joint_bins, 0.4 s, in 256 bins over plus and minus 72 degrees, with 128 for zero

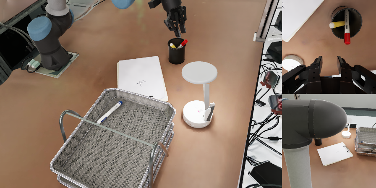R joints -175 -72 98 -136 -96 197, 653 161 206, 35 -8 -93, 22 97 0, 32. Camera 884 -623 729, -35 57 -74, 91 41 -10

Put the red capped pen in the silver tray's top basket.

138 135 126 122 117 146 96
